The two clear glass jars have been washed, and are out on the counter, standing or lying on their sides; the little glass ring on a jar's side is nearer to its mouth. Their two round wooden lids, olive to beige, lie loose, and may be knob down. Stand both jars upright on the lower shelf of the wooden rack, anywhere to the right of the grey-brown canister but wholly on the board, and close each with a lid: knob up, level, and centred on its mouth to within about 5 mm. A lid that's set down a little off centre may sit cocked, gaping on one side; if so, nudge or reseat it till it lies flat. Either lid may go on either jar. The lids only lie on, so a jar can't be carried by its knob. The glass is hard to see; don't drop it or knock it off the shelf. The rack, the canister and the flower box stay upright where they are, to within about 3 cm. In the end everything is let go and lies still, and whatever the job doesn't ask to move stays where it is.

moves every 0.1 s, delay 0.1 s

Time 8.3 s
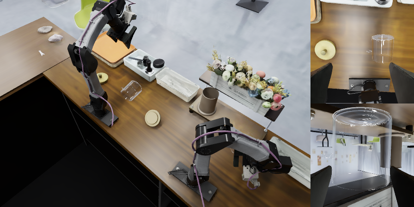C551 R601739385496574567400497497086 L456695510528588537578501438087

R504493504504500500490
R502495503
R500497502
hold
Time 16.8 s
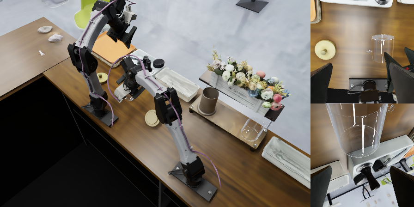C551 R472742481475587543428454551086 L456695510528589537578501438087

R501503500
hold
hold
hold
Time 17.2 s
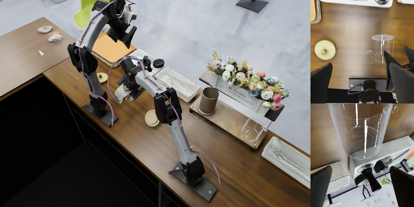C551 R472744481476587542427455552086 L456695510528589537578501438087

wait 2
R498514500499499498500
R497529500498499497500
R495537502499498497500
R494538502499498496500
R492523507501499498500
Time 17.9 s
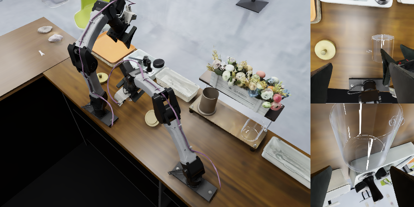C551 R470752482477588542426457551086 L456695510528589537578501438087

R490510511503499501500
R492509510
R494512509
R497509505
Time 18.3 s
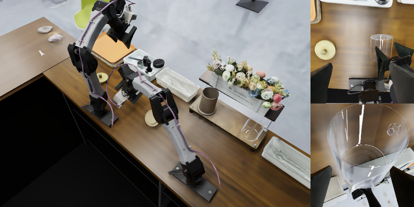C551 R468757485477587544425455549086 L456695510528589537578501438087

R499506503
R499501503500501500460
R499496503500501501460
R499496503501501501460
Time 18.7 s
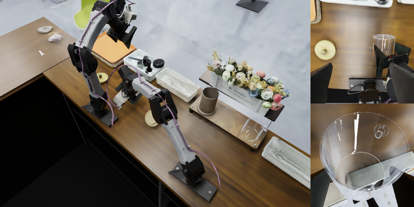C551 R467760486477587543425456549085 L456695510528589537578501438087

R500496502501500501460
R500496501501500501460
R500496501
R500496501
R500496501
R500496501
R501486499500500500490
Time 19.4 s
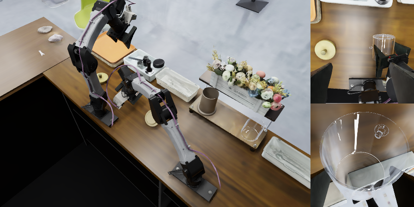C551 R467760486477587543425456549085 L456695510528589537578501438087

R503476497499500499490
R513464490499508500490 L504505496497504500500
R520456487501515503490 L507510492495508500500
R537456478503530507490 L515522482489517499500
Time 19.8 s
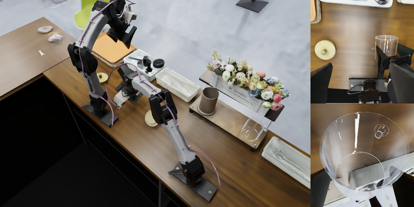C551 R469758483480590539425461553085 L456696510528589537578501438087

R550453470506541510490 L522532474483524499500
R562457465510551515490 L533543462477535496490
R571465461511556517490 L540550455473541493490
R576473455513559520490 L543554448469546490484
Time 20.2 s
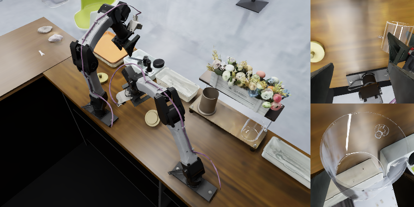C551 R483751472489587548452454574085 L462707503533594513562489423081

R578476454516561523490 L545554444467548488489
R580476454520561524490 L544552442467547485484
R579477455522561525490 L543550441466546483489
R575481454525560525490 L541548442466542480484
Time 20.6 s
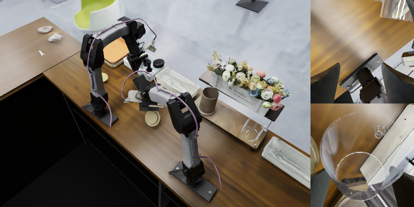C551 R505747456503579562508438578085 L475727487531587463521455413061

R573485454528559525490 L540547442467538479489
R571489452530558526490 L536542446470532478494
R571490452533556526490 L534538450473526478500
R569491453536554527490 L530531458478519479500
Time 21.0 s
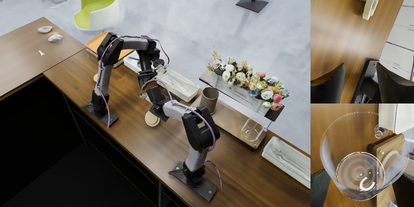C551 R527745439523565573559431542085 L486745470517564425482427433048

R568492453539552527490 L526527462482514481500
R567492455541550526490 L521519470487508484500
R567493455542549525490 L516513476491504488500
R564494458542547522490 L511506485494501492500
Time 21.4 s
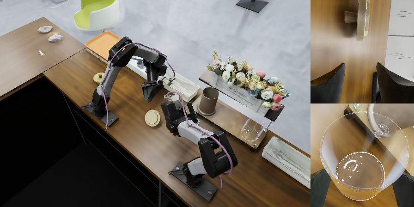C551 R546745423545546576583447482085 L492755459511549414462422451048

R561495459541545519490 L507502490495500495500
R554497464537541515490 L505502493496499497500
R549498468534537512490 L504502494496499497500
R542499485526528508490 L503502494496499498500
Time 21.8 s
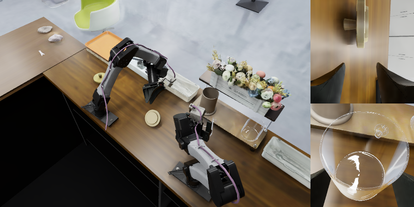C551 R563746410569529567573480434085 L494755457512547413459422452048

R538500498518520504490 L503502495496499498500
R530503505507512501490 L503502496497500499500
R522510507497505498490 L502501497
R511510504494500498490 L501500499
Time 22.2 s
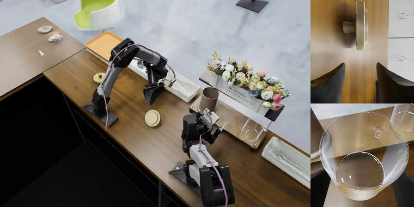C551 R574744411581518556556504417085 L494756456513544411458422454048

R505507500494499499490
R503503498497499499490
R503502498
R504501497
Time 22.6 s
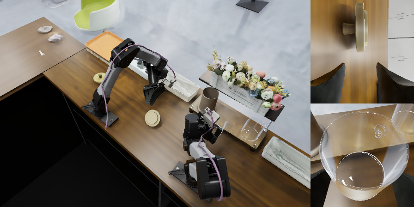C551 R575746412580521556557500418085 L494756455513544411457422455048

R504501497
R503501497
R502500498
hold
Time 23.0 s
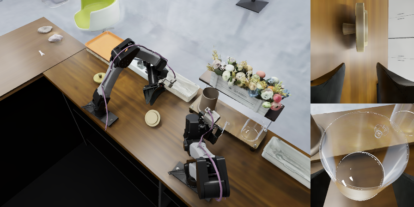C551 R576747412581521555557498418085 L494756455513544411457422455048

hold
hold
hold
hold
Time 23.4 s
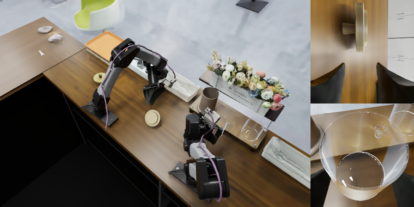C551 R576747411581521555557498418085 L494756455513544411458421455048

hold
R508493513502500500490 L504499493501500499500
R517487525503501499490 L507499486501500498500
R528489537499499497490 L509500480
R533490547497497497490 L507499475
R530494547496495497490 L505498476
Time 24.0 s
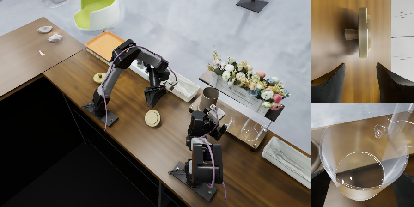C551 R585744417584517551552501415085 L497759452512545411455423455048

R525498545497494498490 L503496477
R517503538498494499490 L503494480499497499500
R513504533499494499490 L502493482499497499500
R506512521498495500490 L501495487498497501500
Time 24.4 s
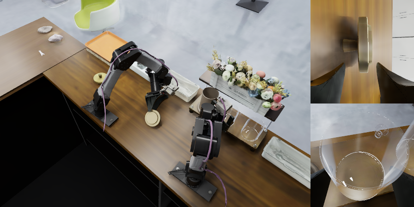C551 R594746428584517552553498415085 L497761446512545411456422455048

R502518511497496500490 L499498491497498503500
R499514506497497501490 L499497494498498502500
R498511503497498501490 L499498495
R499507502 L499498495
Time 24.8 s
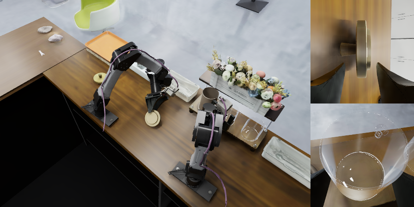C551 R595749431582518554555496417085 L497761444512544411458421455048

R499507501 L499498495
R499506502 L499498495
R498506502 L499498495
R498505502 L500497496499500500460
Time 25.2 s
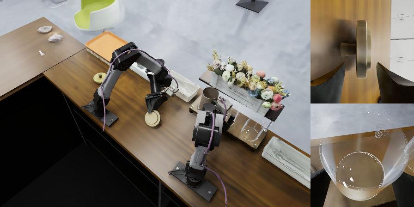C551 R595749431582518554555496417085 L497762444512544411459421455048

R498505502 L501496498499500499460
R498504502 L501497500500500498473
R499503501 L501499501501500498481
R499501501 L500498501501500499481
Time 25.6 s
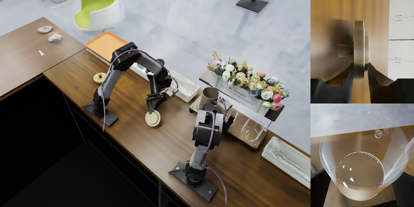C551 R595751431582519554556496417085 L497761443513543410460420456021

L500498501501500499481
R500500501500500500514
hold
hold
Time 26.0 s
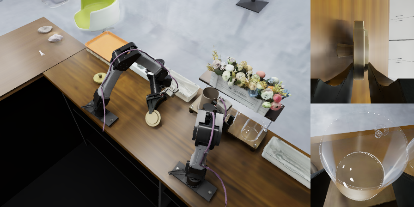C551 R595751431582520554556496417085 L497761443513543411459420456021

hold
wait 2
R489501490499499500500
R477503479498498500500
R470501470 L503486502500500499490
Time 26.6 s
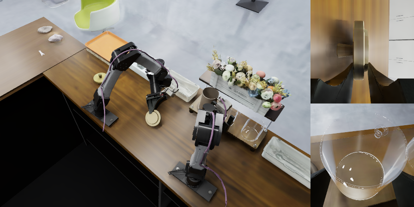C551 R594751430581520555557495418086 L497761443513543411459421455021

R469495469500500500500 L507473503501500498490
R482475478502496502500 L515471503504501488490
R494458486504491504500 L524475503507503478490
R494447492505480506488 L529485499511506468490
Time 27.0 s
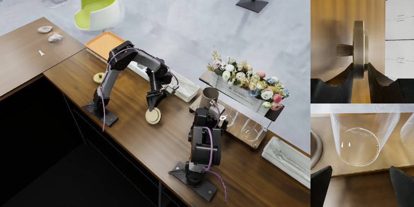C551 R585750421578525557561489422086 L498755443515545412455424454021

R489445497504471508488 L533492495513509460490
R477445500505462508484 L535489492515511454490
R468447503507457508490 L535485491515512453490
R460450503510454506486 L537481491515512451490
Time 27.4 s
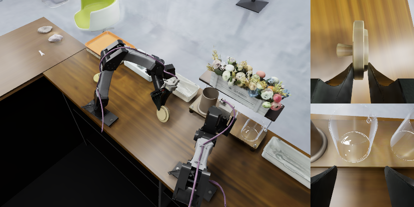C551 R585736414563533571576496435068 L512751443531549418422464449021

R455451502512453505491 L538479491515512451490
R452452498515452502487 L536478490514512452490
R450451495518452499491 L535478490514512453490
R446451489520453495495 L533479489515512454490
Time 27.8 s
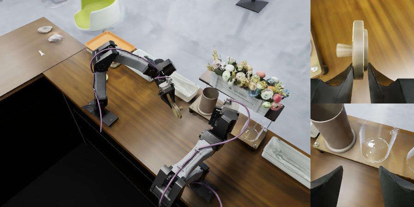C551 R579723412532528591593508465051 L529743442550540423414527457021

R442450485522454491500 L532481488517511454490
R446461496519462490500 L532479488519509453490
R451474507515469490500 L533478490520507453490
R464493514507480496500 L531486493519504458490
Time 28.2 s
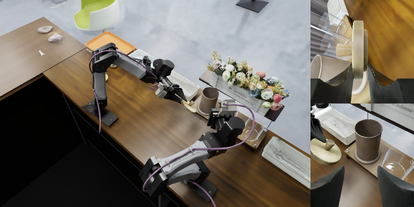C551 R568708410498506600600499502048 L542729439561519423445580476021

R476509516501489503500 L531498495518500464490
R489512511499496506500 L526507497515498472490
R498511505497501506500 L524509499512497476490
R501510502497502505500 L519509501509496483490
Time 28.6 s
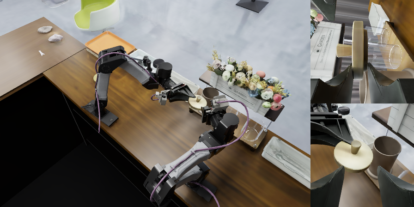C551 R560706415483501599598493517048 L549720436564502423489599493021

R500508501498501504500 L516511502506496489490
R499508501498501504500 L513510502504496494490
R499508501498500504500 L511510503503497498490
R499506500499500503500 L511510503502497500490
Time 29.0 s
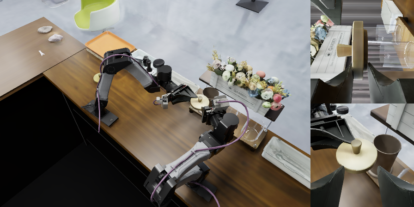C551 R560707415484502599599496516048 L551719435564498423503600499021

R499504500 L510510503
L510510503
L510510503
L509507502
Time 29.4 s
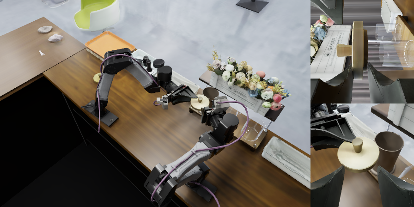C551 R560709415484502599599499516048 L552721435565498424503600500021

L507502501
L504499501
L502499500
hold
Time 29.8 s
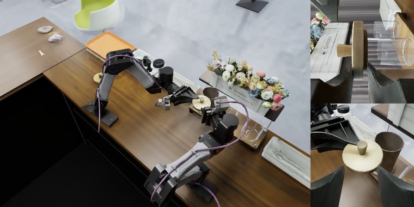C551 R560709415484502599599498516048 L553722436566499425503600501021

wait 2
R499506512499500500500
R499513524
R500519534498502501500
R502523538497505502500
